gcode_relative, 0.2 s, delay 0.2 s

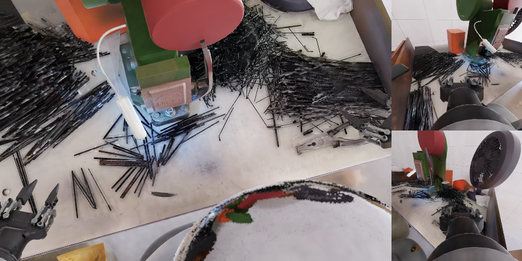R 284 -346 119, 80 41 -44, 50 -86 11, 61. L 280 290 106, 71 -35 -61, -42 -91 2, 44. Camera 89 37 943, 26 -7 -96, -26 -97 0

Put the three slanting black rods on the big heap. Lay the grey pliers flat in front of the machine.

T1 G91 G1 X-9.0 Y-3.5 Z-2.4 A-3.7 B3.9 C6.4 S59.5
T2 G91 G1 X-6.8 Y-12.1 Z-4.6 A0.5 B0.1 C-3.4 S40.6
